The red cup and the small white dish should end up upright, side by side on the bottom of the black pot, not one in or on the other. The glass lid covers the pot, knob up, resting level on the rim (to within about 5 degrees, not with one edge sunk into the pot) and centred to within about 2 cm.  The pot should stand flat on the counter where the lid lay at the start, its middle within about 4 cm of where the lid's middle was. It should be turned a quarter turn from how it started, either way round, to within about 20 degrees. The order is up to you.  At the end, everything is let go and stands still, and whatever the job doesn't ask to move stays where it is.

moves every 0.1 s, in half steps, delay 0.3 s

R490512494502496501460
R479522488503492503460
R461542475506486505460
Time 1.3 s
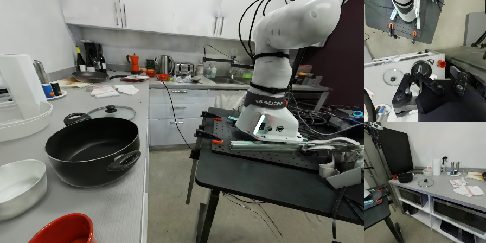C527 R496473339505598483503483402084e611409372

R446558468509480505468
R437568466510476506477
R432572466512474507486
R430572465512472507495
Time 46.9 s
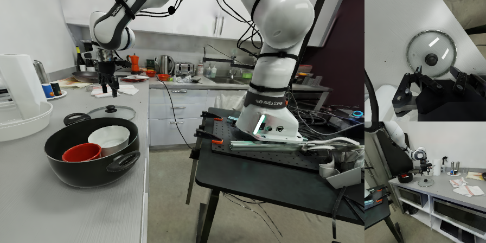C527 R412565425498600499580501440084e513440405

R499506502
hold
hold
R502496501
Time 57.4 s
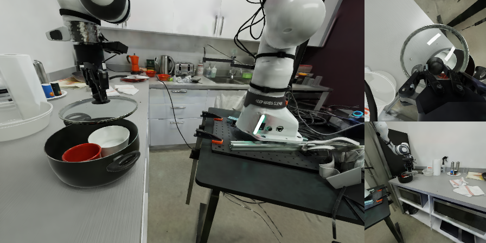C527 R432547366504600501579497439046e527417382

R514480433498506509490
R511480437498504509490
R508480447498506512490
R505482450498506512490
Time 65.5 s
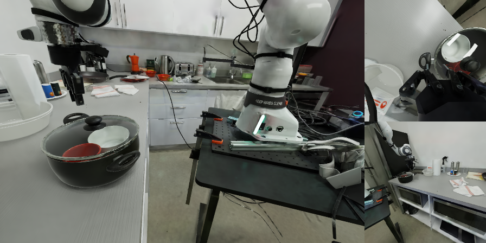C527 R415550362498600501575503434038e517425380

R460534523498496493500
R465532520498496496500
R470530517498494496500
R474528515498494496500
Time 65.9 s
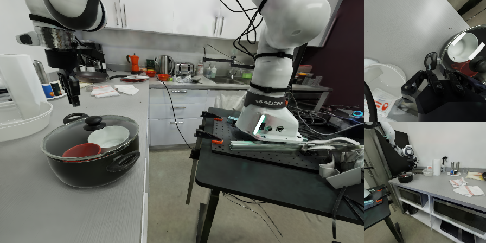C527 R409552365498600501575502434030e513429381

R477528515499494494500
R476528516499494494500
R480526515499494494500
R483524511498494496500
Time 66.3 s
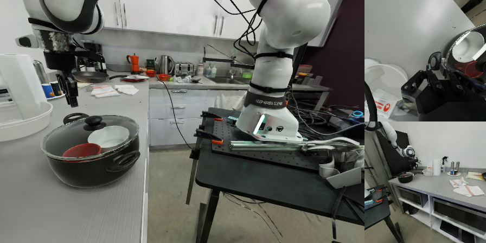C527 R406554367498600501575502434030e511432382

R488524508498494496500
R489522507499494494500
R492520506499494494500
R493520505499494494500
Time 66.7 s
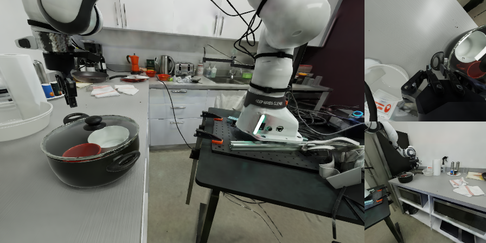C527 R404555368498600501575502434030e510434382

R492518504
R493514502
R494508501
hold
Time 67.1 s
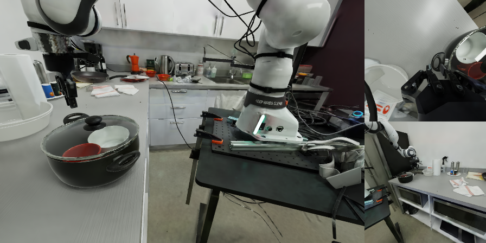C527 R404556369500600501576501435030e509435382

hold
R504494498
R504496498
R504496498
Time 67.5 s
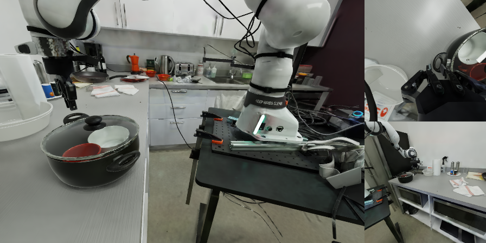C527 R403558369501600500577500436030e507438383

R504496498
R506496499
R506496499
R504496501
R504496501
R504496501
R504496501
R504498501
R504500501
R504500501
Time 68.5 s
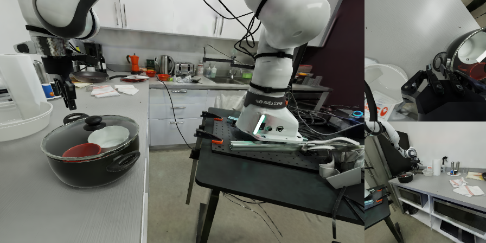C527 R403558369501600500577500437030e507438383

R504500501
hold
hold
hold
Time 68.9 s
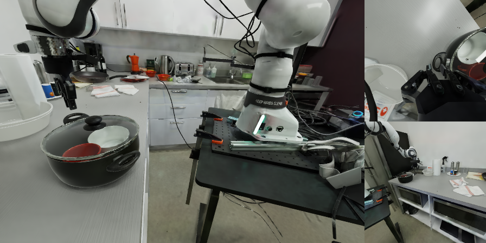C527 R403557369501600500577500437030e507437383

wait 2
R497506500
R497510500
R494518501
R493524499
R490530499
R488534498
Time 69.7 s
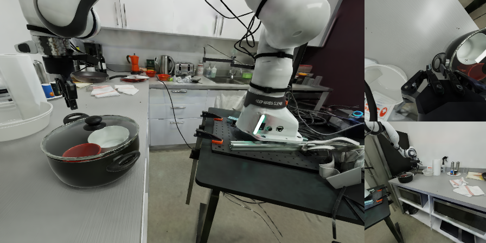C527 R404557369501600500577499437030e508437383

R487540497
R484542497
R483542496
R483540496
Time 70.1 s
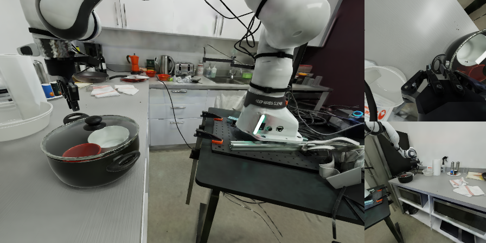C527 R405559370502600501577499437030e507437383

R481534495
R481532495
R481532495
R481530495
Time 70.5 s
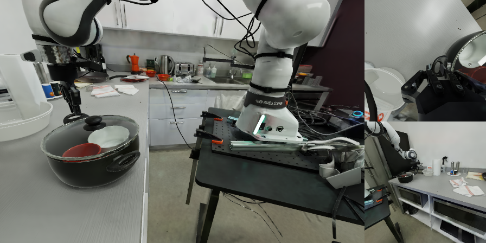C527 R405563370502600500577498437030e506439383

R482534493
R484536492
R484536492500500503490
R485534493499500502490
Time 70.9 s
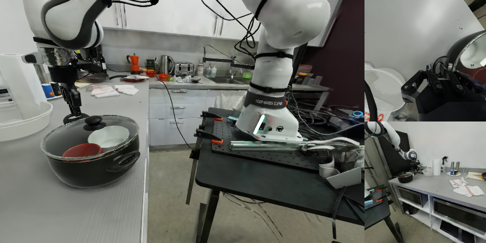C527 R405564370502600500577499437030e506440383

R486532491499500502493
R484524494
R485522493
R485522493
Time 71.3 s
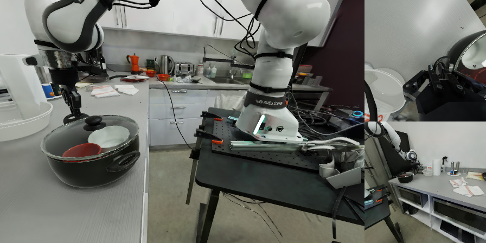C527 R405566370501600500578499437020e505441383

R485520493
R488514493
R491508495
R494498498
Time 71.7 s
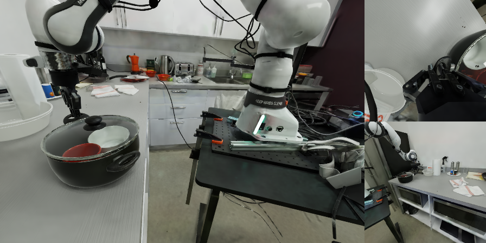C527 R404567370501600500578499437020e505442383

R494494501
R497492500
R500492503
R502494504
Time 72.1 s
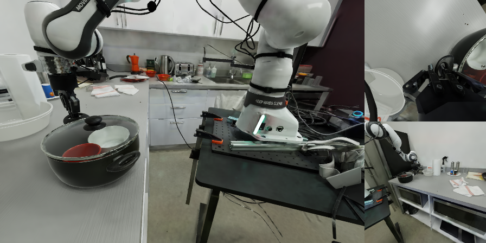C527 R403570369501600500578499437020e503444383

R503496503
R503496503
R503496503
R504496501
R504496501
R504496501
R504496501
R504496501
R504498501
R504498501
R506500499
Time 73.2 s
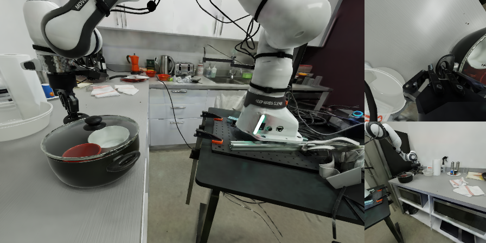C527 R402569369500600500578500437020e503444383

R506500499
R506500499
R506500499
R504500501
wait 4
